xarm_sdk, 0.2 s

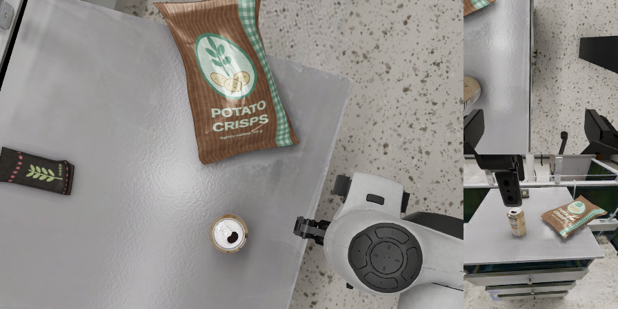R 378 24 273, -2 -2 -100, -100 -4 2, 85. Camera 547 23 1289, 2 -6 -100, -95 -30 0
arm.set_servo_cartesian([378.4, 23.6, 273.4, 178.6, -1.1, -87.8])
arm.set_gripper_position(849)

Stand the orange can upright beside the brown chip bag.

arm.set_servo_cartesian([426.9, 41.0, 249.3, 178.9, -0.6, -87.8])
